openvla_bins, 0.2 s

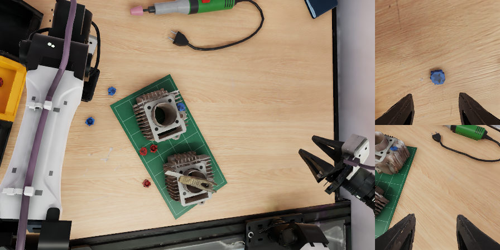R 270 49 619, -68 -59 45, 72 -64 25, 41. L -251 -89 612, -32 0 95, 91 28 31, 42. Camera 714, 33 -1 -94

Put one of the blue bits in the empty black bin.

128 128 128 128 128 128 116 128 127 128 128 128 128 115
